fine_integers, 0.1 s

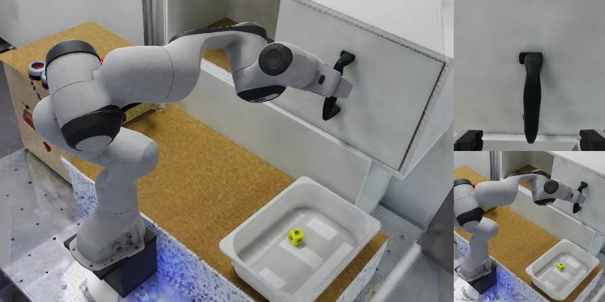R 442 -308 498, 84 3 -55, 4 -100 0, 78. Camera -561 -827 1181, 59 48 -65, 67 -74 6
44174,-30840,49791,-27487,-510,-14893,7800

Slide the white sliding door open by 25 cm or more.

44475,-30899,49757,-27485,-505,-14923,7800
